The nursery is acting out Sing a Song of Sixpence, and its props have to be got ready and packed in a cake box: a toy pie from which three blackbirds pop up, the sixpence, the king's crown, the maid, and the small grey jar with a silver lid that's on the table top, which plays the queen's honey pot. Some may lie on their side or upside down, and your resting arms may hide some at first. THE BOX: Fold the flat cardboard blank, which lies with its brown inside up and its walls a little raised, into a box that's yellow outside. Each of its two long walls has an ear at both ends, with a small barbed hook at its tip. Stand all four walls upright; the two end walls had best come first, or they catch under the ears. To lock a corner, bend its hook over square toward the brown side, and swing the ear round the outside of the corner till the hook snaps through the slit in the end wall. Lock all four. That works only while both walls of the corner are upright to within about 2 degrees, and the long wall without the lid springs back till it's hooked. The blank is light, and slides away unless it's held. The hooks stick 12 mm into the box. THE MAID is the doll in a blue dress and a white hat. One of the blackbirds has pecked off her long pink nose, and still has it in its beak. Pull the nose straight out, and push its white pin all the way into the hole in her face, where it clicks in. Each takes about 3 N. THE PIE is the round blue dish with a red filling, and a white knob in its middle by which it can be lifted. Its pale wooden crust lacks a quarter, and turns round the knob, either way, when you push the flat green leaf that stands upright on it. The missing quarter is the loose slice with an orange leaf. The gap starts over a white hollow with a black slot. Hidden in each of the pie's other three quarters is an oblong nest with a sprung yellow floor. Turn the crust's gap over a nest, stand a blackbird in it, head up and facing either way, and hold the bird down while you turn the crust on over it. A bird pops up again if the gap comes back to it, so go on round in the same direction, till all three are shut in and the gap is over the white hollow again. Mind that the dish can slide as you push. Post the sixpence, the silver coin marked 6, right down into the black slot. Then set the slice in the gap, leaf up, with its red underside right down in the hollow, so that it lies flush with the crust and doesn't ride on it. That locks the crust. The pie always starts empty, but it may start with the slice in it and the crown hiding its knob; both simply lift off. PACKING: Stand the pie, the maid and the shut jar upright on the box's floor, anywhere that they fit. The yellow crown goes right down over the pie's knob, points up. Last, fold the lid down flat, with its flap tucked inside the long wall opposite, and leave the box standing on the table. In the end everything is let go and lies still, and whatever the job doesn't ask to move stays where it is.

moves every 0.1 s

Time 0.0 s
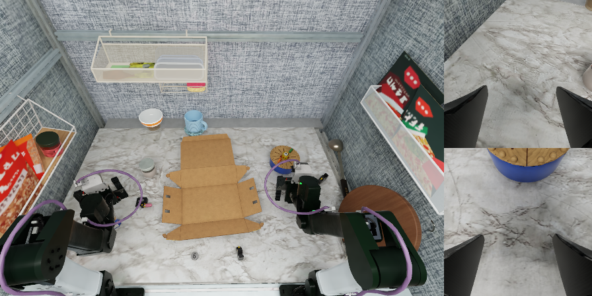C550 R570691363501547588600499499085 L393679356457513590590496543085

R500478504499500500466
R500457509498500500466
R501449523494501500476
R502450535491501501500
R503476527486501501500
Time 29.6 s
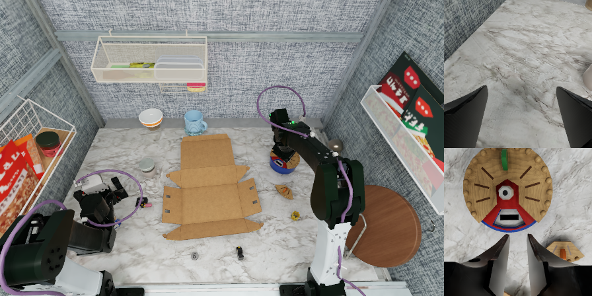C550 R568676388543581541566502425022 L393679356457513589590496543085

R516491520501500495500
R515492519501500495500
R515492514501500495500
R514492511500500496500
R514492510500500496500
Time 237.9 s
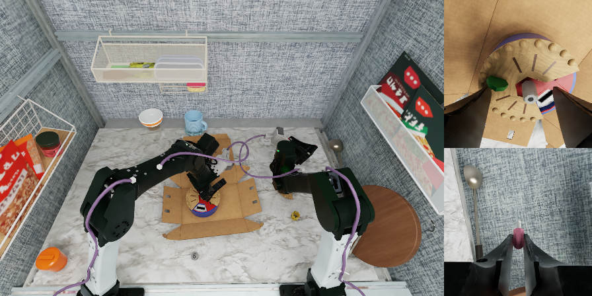C550 R591656387570502572520403483013 L486685353529595512553495416076

L501464496500501496500
L502461497501501496500
L500460497501501496500
L494469500502501497500
L489477503503501498500
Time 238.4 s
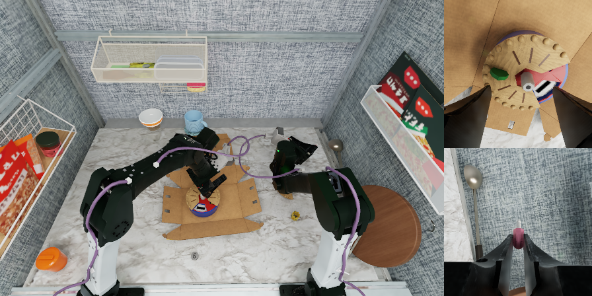C550 R591656387570502572520403483013 L486679353529595512553495415076

L486483505504501499500
L487486506505501499500
L488487505505502499500
L489488504505502499500
L490488506505501499500
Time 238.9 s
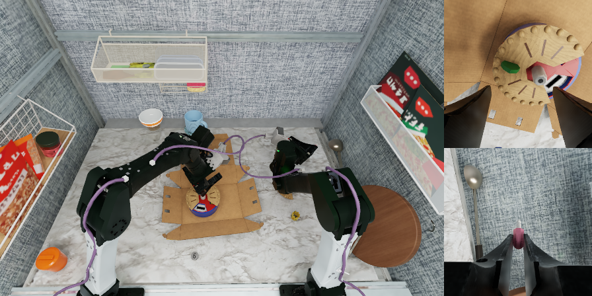C550 R591656387570502572520403483013 L482679355528595513552496415076

L491488507506501499500
L491488507506500499500
L493488505506500499500
L495487504505500498500
L497485503505500498500
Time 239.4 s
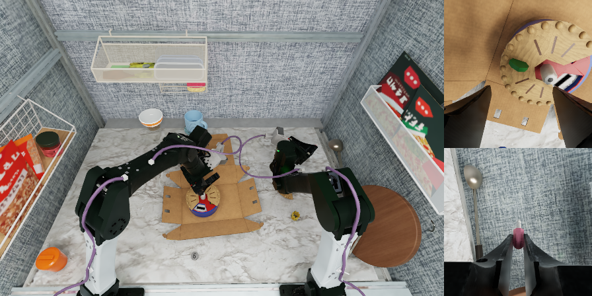C550 R591656387570502572520403483013 L480680357527595514552498414076

L498485502505500497500
L498485502504500497500
L498485501504500498500
L498484502504500498500
L499484501504500498500
L499484501504500498500
L499484501504500498500
L498484501504500498500
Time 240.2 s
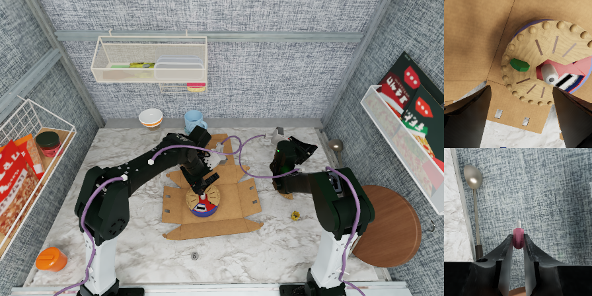C550 R591656387570502572520403483013 L480680357527595515551499414076

L499485502504500498500
L499486501504500498500
L499489501503500498500
L499491501
L499491501
L499491500
L499491501
L499491501
L499491501
L499492500
L499491500
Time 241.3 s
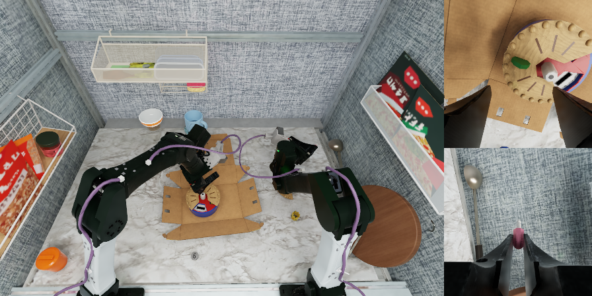C550 R591656387570502572520403483013 L480678357528595516551500414076

L499492500
L499494501
L499496501
L499496501
L499496500
L500496500501500499460
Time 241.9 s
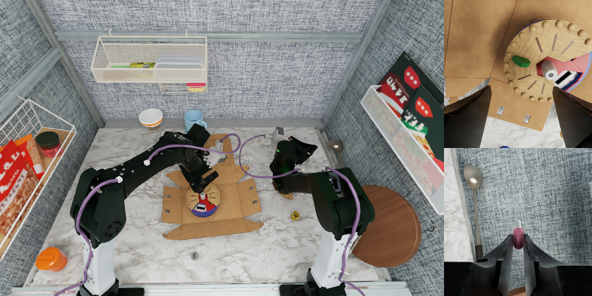C550 R591656387570502572520403483013 L479677357528594517551500414070

L500496500501500499460
L500496500501500499460
L499496500501499499461
L500496500501500499467
L500497500501500499486
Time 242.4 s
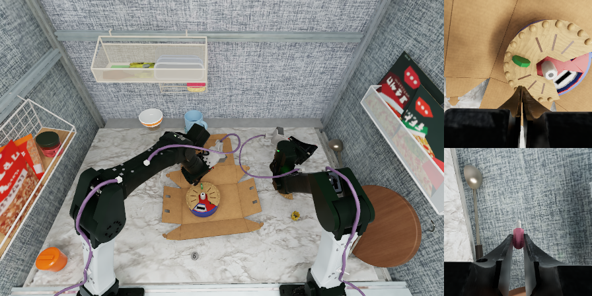C550 R591656387570502572520403483013 L479677357528594517551500414000

L500497500
L500497500
L499497500
L499497500
L500497500
L500497500
L500497500
L499505501
L499513501
L499518502
L500519503
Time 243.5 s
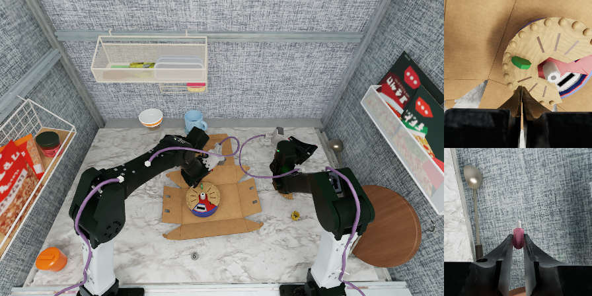C550 R591656387570502572520403483013 L479681357528594517551500414000

L501514504
L502512504
L503509504
L504507504
L506507505
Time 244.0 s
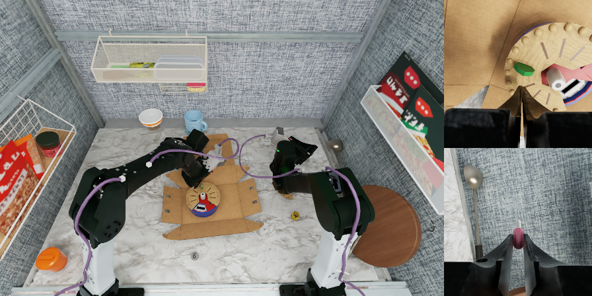C550 R591656387570502572520403483013 L479683358529594519551501414000

L507507505
L509507506
L511507507
L512507508
L510508505
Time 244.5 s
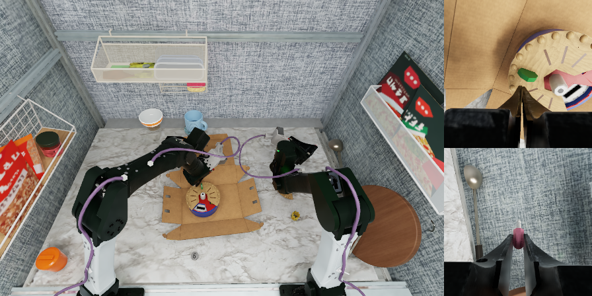C550 R591656387570502572520403483013 L480683360530593520551502414000

L510508503
L510508500497499501500
L510508500497499501500
L509508499497499502500
L507509498496499502500
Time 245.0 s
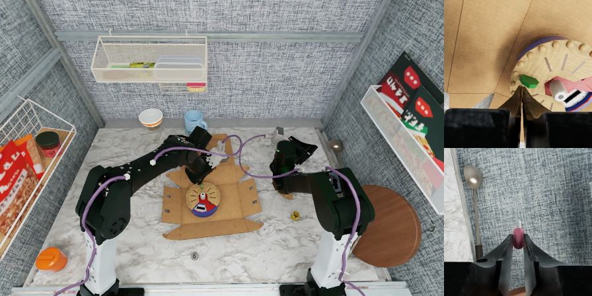C550 R591656387570502572520403483013 L482682362531593521551502414000

L506509497496499502500
L505510497496499502500
L504510496496499502500
L504509496496499502500
L504509497497499502500
L504509497497499502500
L504509497497499502500
L505509497497499502500
L505509497497499502500
L504509497497499501500
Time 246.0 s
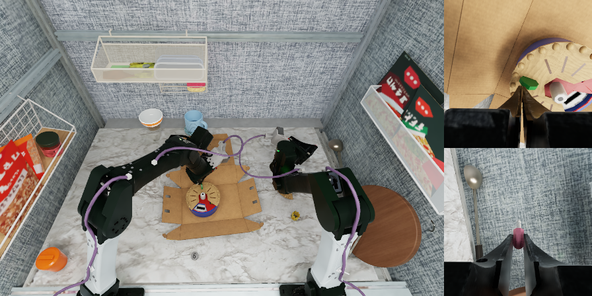C550 R591656387570502572520403483013 L483683362530593521551503414000

L504508496496499501500
L504508496496500501500
L504508496496500501500
L503508496497500501500
L504508496497500501500
L503508496497500501500
L503508496497500501500
L503508496497500501500
L504508496497500501500
L504508496497500501500
L503508496497500501500
L503508496497500500500
L503508496497500500500
L503508496497500500500
L503508496497500500500
L504508496497500500500
L503508496497500500500
L503508496497500500500
L503507496497500500500
L503507496497500500500
L501506496497500501500
L499506495497500501500
L497503495497500501500
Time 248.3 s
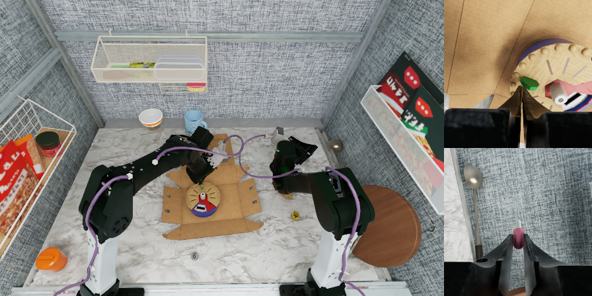C550 R591656387570502572520403483013 L483683362529593521552503415000

L495501495497500500500
L494494494497500500500
L494487494497500501500
L493480494497500501500
L494474496
L494475495
L491480492
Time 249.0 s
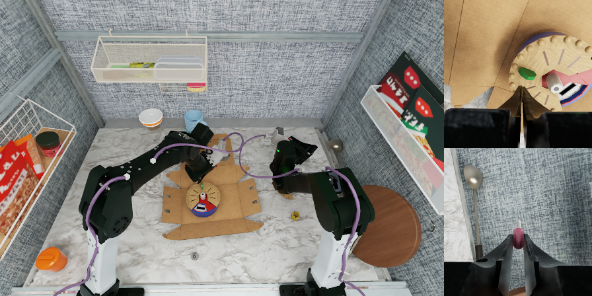C550 R591656387570502572520403483013 L482679360527594518552501415000

L490494489
L490502490
L492509492
L497509499503500496500
L500501505505500495500
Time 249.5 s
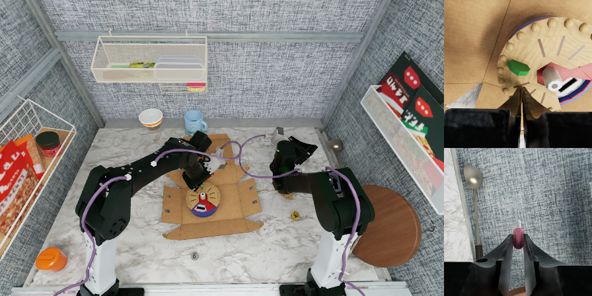C550 R591656387570502572520403483013 L479686356525596514552499415000

L502495507505500495500
L502492507505500495500
L502493507504500496500
L501495505503500497500
L503495506503500497500
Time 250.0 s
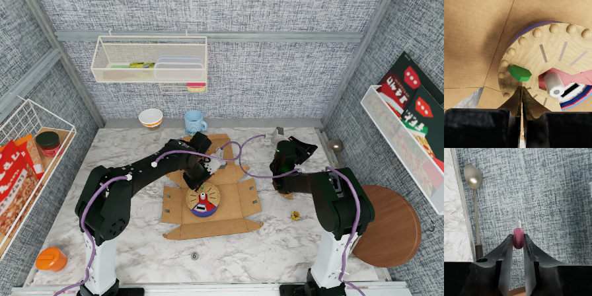C550 R591656387570502572520403483013 L479686357526595515552500414000

L506495508503500497500
L508494510503500497500
L511494511503500497500
L513494512503500497500
L512495509503500497500
L511496507502500498500
L509496506
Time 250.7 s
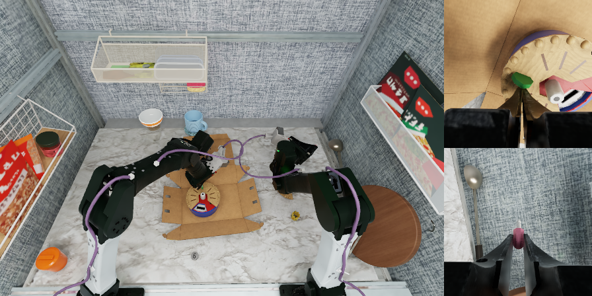C550 R591656387570502572520403483013 L482686358527595516552500415000

L510496506
L509495506502500498500
L507496506502500498500
L507496506502500498500
L506496505503500498500
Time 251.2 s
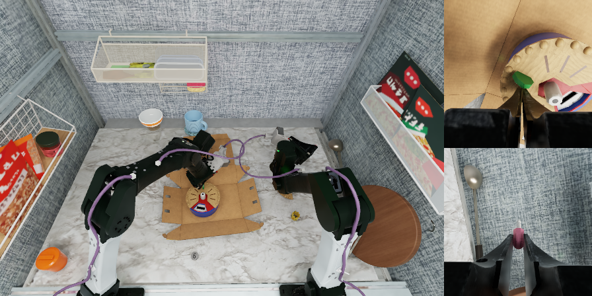C550 R591656387570502572520403483013 L483686359527595516552500415000

L506495506503500498500
L506496506503500498500
L506496506503501498500
L506496505503501498500
L507496505503501498500
L507496506503501498500
L506496505503501498500
L506496506503501498500
L506496505503500498500
L506496505503501498500
L506496506503501498500
L506496506503501498500
L506496505503501498500
L506496505503501498500
L506496505503501498500
L506496505503501498500
L506496506503501498500
L506496505503500498500
L506496505502500498500
L506496505502500498500
L506496505502500498500
L505496505502500498500
L505496505502500498500
L504497505
L504497505
L504497505
L504497504
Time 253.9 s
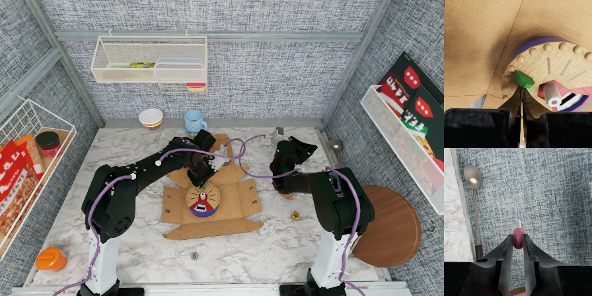C550 R591656387570502572520403483013 L483685359528595517552500415000

L502499503
L502499502
L502499502
L502498502
L502498502
L502497502
L502496502
L501497501
L501498501
hold
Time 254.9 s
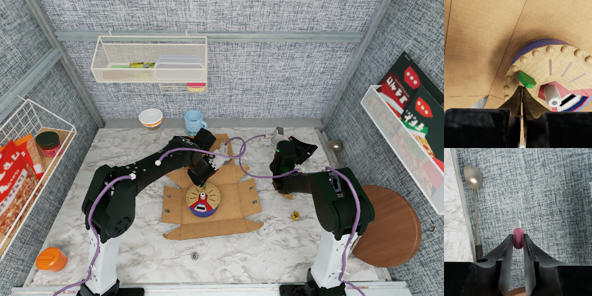C550 R591656387570502572520403483013 L484684360528594518552501415000

hold
L498499500500500500540
L495498500500500500540
L494496500500500500540
L492494499499500500519
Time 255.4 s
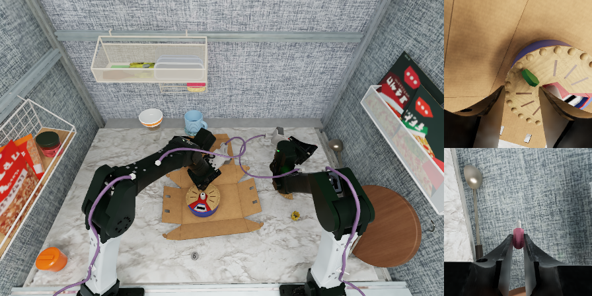C550 R591656387570502572520403483013 L484684360529594519552501415045

L491487499499500500515
L490480498499500500507
L490474498
L488472495
L483473492498499501500
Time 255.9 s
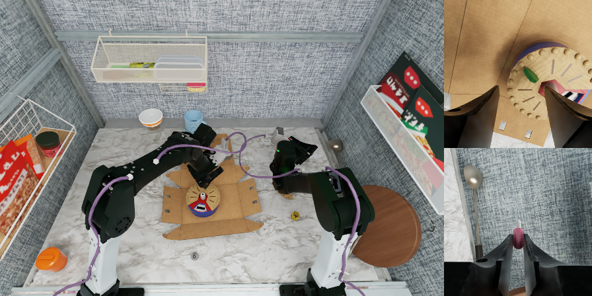C550 R591656387570502572520403483013 L485679362530593520552502415056

L479474489497497501500
L465480484497489501500
L454481481498482501500
L456484481499483501500
L454488482500480501500
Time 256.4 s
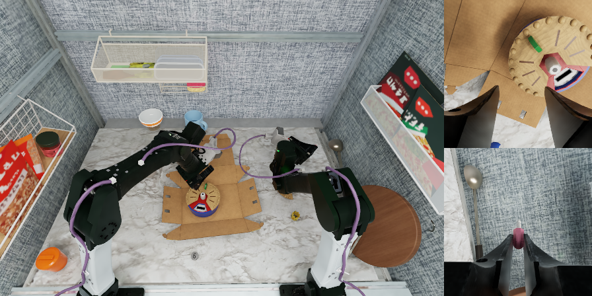C550 R591656387570502572520403483013 L476675357528594521562499422056

L454494485501477501500
L458499486500480502500
L456497486501478502500
L454495487502476501500
L459497487501479501500
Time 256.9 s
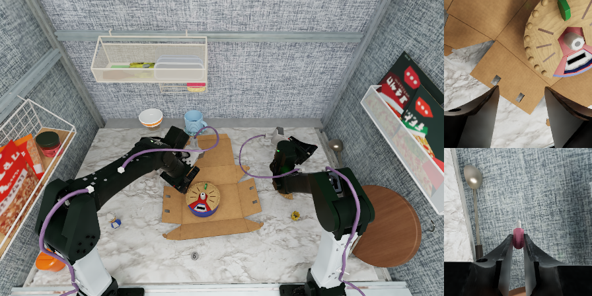C550 R591656387570502572520403483013 L463675352522594526579498438056

L455496485501478502500
L454497486502477502500
L459501485500480502500
L456500483500478502500
L454499483501476502500
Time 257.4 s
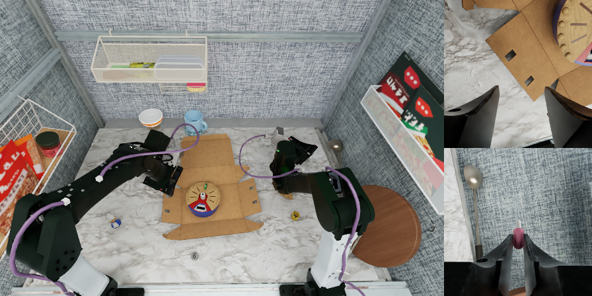C550 R591656387570502572520403483013 L451674348517594531591498458056

L458502482500480503500
L455501481500478503500
L454501481500477503500
L459503481499480503500
L455503479499479503500
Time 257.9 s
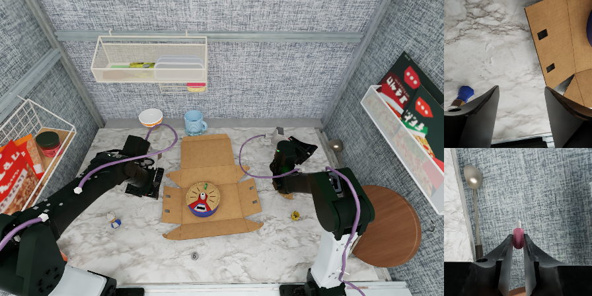C550 R591656387570502572520403483013 L438674344509593535598497482056

L454502478499477503500
L459504478498481503500
L456504477498479503500
L455505475497478503500
L461507475496481503500
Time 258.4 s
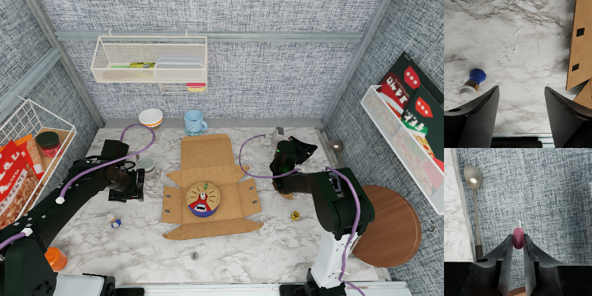C550 R591656387570502572520403483013 L424674340501593537600497506056

L459506474496480503500
L462506473496481503500
L463507471495481503500
L471506474495486503500
L476506476495488503500
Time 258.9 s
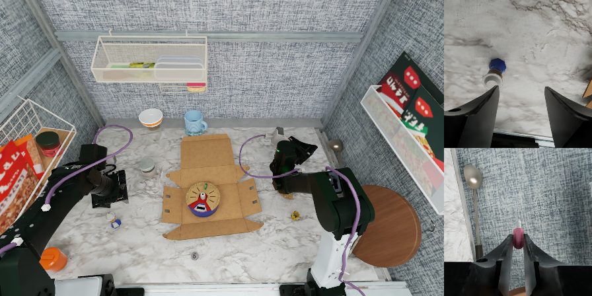C550 R591656387570502572520403483013 L413674337493593537596496527056

L479507476495489502500
L479507475495489502500
L480506476495490502500
L483506477495491502500
L485507477494492502500
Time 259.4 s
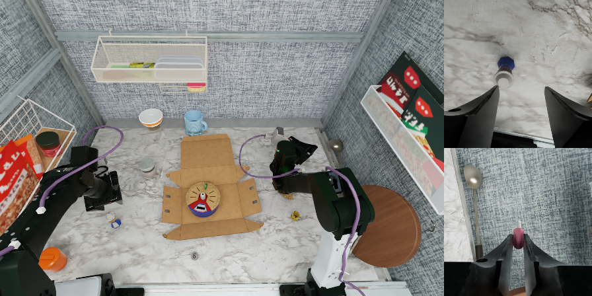C550 R591656387570502572520403483013 L408674335490593537593496535056

L485508477494492502500
L485507477494493502500
L486507477494493503500
L489506478495495503500
L493506479495496502500
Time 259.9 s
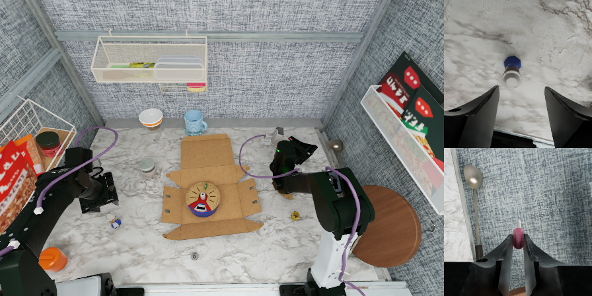C550 R591656387570502572520403483013 L405674334488593536592496540056

L494507480495497502500
L494507481494497502500
L494507481494497502500
L494507481494497502500
L494507481494497502500
L494507481494497502500
L494507481494497502500
L495506483495497502500
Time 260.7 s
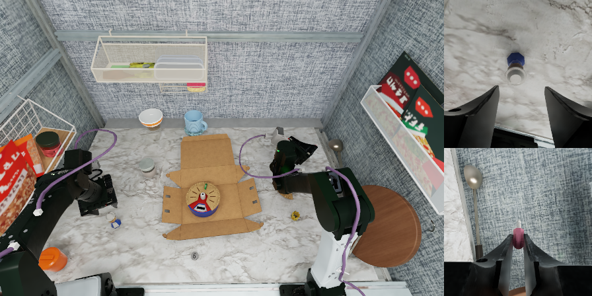C550 R591656387570502572520403483013 L404675331487594533591498542056

L497503488497498502500
L498500494
L499500497
L500501498
hold
L499509500500498500500
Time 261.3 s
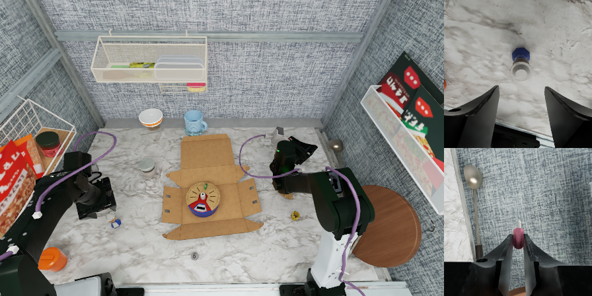C550 R591656387570502572520403483013 L403676329485594531590500543056

L498516501500496500500
L498516502500496500500
L497515506502496500500
L496514510502496501500
L496516509502496501500
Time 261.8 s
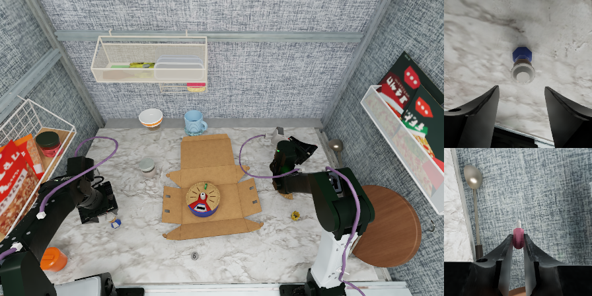C550 R591656387570502572520403483013 L403681328485595529589500547056

L496514508501496501500
L497512508502497500500
L497511509
L497510508
L498512507
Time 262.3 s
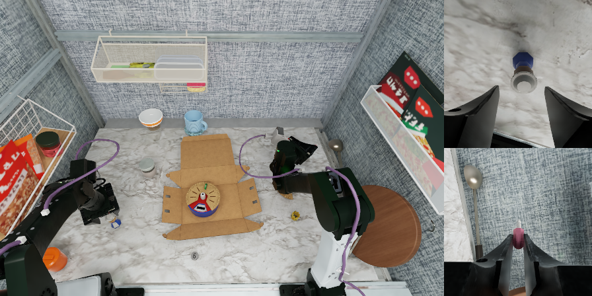C550 R591656387570502572520403483013 L403684328484594529587500549056

L498512507
L499510507
L499507506
L499504507
L499504506
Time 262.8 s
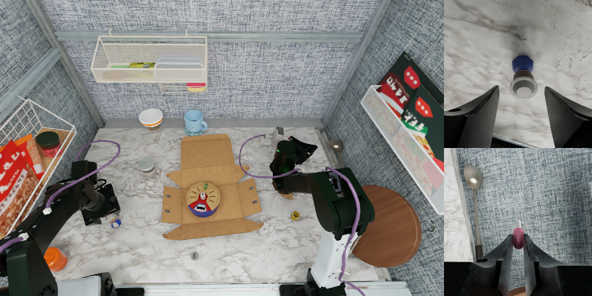C550 R591656387570502572520403483013 L403686329484594529587500549056

L499504505
L499504505
L499504504
L499504504
L499504504
L499504504
L499504504
L499504504
L500503503
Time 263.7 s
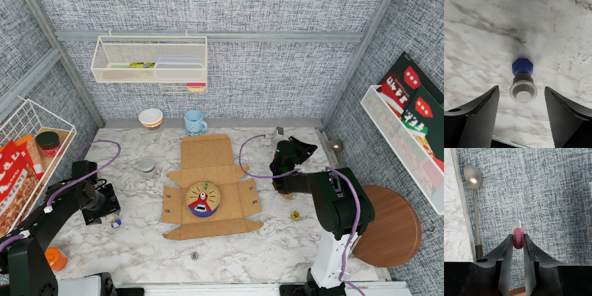C550 R591656387570502572520403483013 L402687330484594529587500549056

L500501502
hold
L501500501500500500460
L501500500500500500460
L501500500500500500460
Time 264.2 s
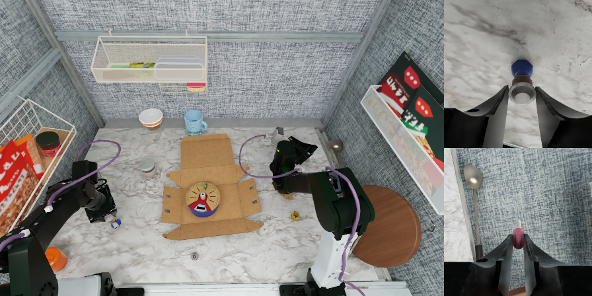C550 R591656387570502572520403483013 L402687330484594530587500549033

L500500500500500500468
L500500500500500500468
L500500500500500500468
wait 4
R487500492502496505490 L501493500
R474501484504493509490 L501486500
R469501480505491511490 L501483500
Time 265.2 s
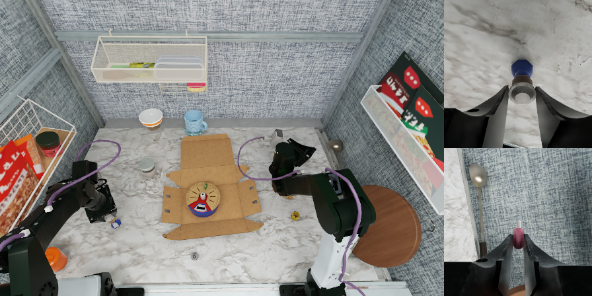C550 R588658385568505573524404484013 L402687330484594529587500550033

R462496477507490514490 L503476501
R462494476509490516490 L505471505502501500490
R467498477507491516490 L505471506
R467501477506491516490 L518472512503503500490
R467503477506491515490 L529474517503505499490
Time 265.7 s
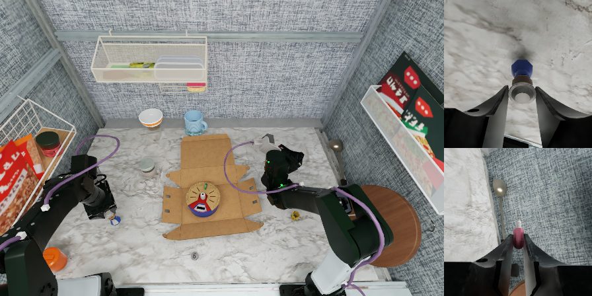C550 R574656377556508582542411480013 L405681332485594529587499548033

R467504476505491515490 L536474522503506498490
R466504476505491515490 L538477524503505497490
R468502477505492515490 L537481523501503497490
R470502476505493515490 L539483522501504497490
R478503481504495511490 L530485517501502498490
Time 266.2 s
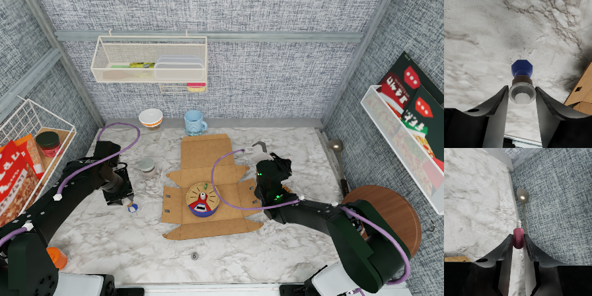C550 R560656369543511590558421481013 L420676341491594533591495540033

R479504480504495511490 L530484518502502498490
R478504479504496511490 L531483519502502497490
R474503475504494513490 L537481524502504497490
R479500480504496511490 L531483519502504498490
R481500479504496511490 L532484517502504497490
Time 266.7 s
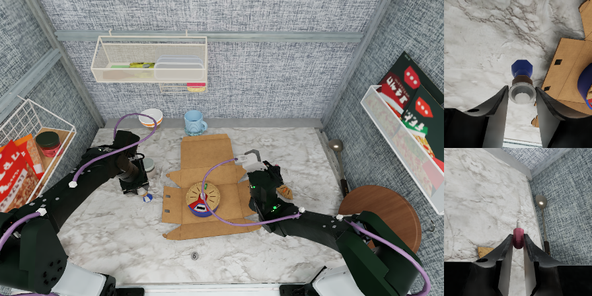C550 R550656363532511594570431484013 L432672349495593536593491535033

R480502479504497511490 L535484515502504497490
R475504475504495512490 L541482519502505496490
R481502480504497510490 L534484516502504496490
R482501480504497511490 L534484513502504495490
R482501479504497512490 L536484511501504495490
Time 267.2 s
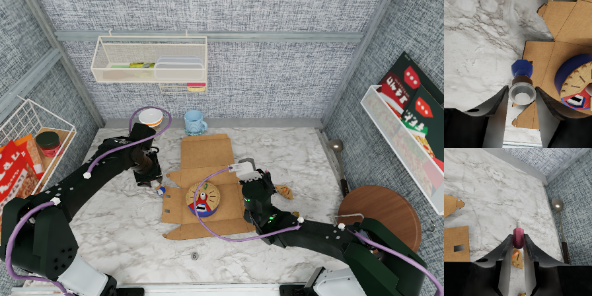C550 R540657356522511597579440488013 L443669355500593538595488530033

R476501476505495514490 L546481513502506494490
R482500481504497511490 L539484511501505494490
R482500481505497511490 L539485507501505493490
R481499481506497513490 L539485505500505493490
R475499477506495514490 L547483507501506492490
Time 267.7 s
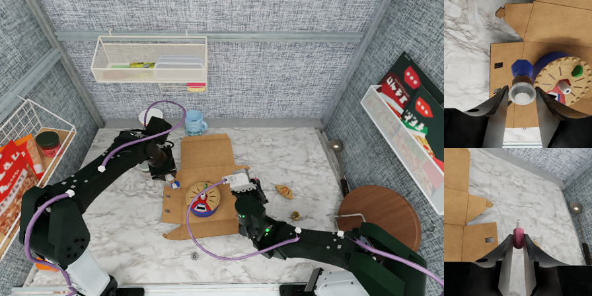C550 R530658349512509599587451494013 L457666360507592539595483525033

R482498482505497512490 L540485505501505493490
R482497483505497513490 L540486503501505493490
R481499482505497513490 L541486501500505492490
R475500478506495514490 L550483503501506491490
R481502483504496511490 L542485501501506492490
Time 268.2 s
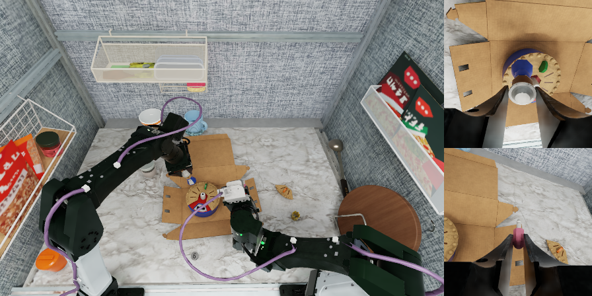C550 R519657342501504600593464500013 L472664362516590540595476518033

R487503489503498509490 L542486498500506491490
R491502494503500508490 L543485497500506490490
R489502494503499508490 L550483498501506489490
R490504494502499506490 L544484497501506490490
R495502499501499504490 L546484496501506490490
